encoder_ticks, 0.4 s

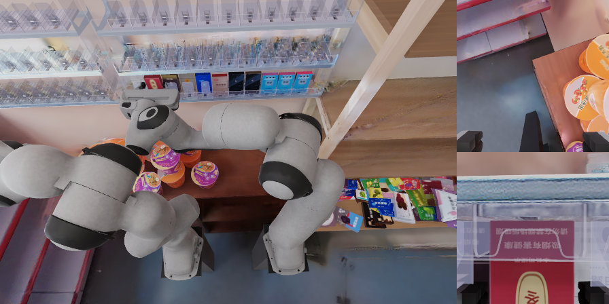R joints 35 6 27 -109 -104 112 -18, 460 268 530, 100 -5 0, 5 100 0, 69. L joints 35 -10 34 -127 6 119 41, 174 700 346, 0 0 -100, 94 -35 0, 78. Camera -191 12 1104, 52 -1 -85, -4 -100 -2
2446,2121,2352,808,863,3319,1838,69,2446,1940,2433,599,2117,3405,2510,78

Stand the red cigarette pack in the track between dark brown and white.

2454,2099,2361,787,880,3306,1836,69,2446,1940,2433,599,2117,3405,2510,78
